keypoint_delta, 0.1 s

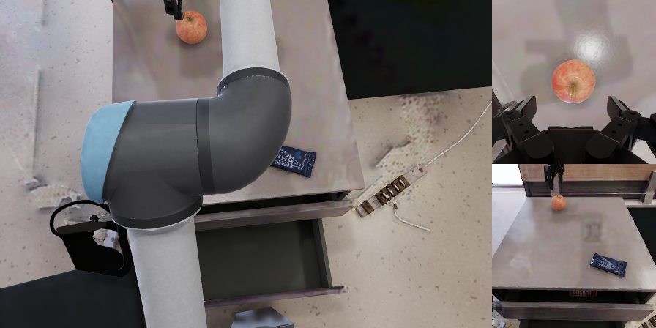R -144 759 646, 0 100 1, -26 1 -96, 85. Camera 889, 0 95 31, 100 0 0

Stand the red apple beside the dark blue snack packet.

R499504500502500503500499494
